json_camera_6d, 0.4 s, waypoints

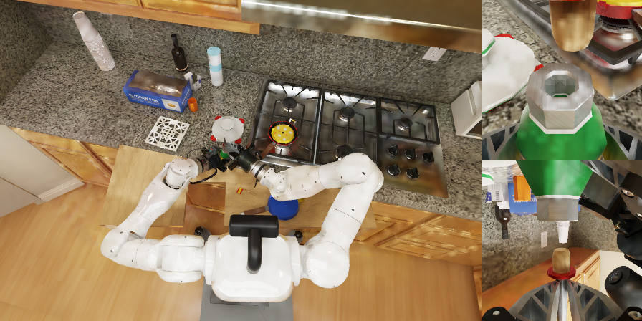R -59 -69 1129, -74 -58 34, -67 65 -35, 8. L -65 -27 1235, 61 -26 75, 69 64 -34, 50. Camera 1102, -1 -47 -88
{"right": {"position": [-0.059, -0.069, 1.129], "rotation": [0.016, 0.491, 0.871, -0.673, 0.650, -0.354], "gripper": 0.008}, "left": {"position": [-0.065, -0.027, 1.235], "rotation": [0.392, -0.721, -0.572, 0.688, 0.642, -0.338], "gripper": 0.050}}

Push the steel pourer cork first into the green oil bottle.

{"right": {"position": [-0.060, -0.067, 1.139], "rotation": [0.017, 0.487, 0.873, -0.673, 0.651, -0.350], "gripper": 0.000}, "left": {"position": [-0.065, -0.025, 1.236], "rotation": [0.394, -0.724, -0.566, 0.687, 0.642, -0.342], "gripper": 0.040}}
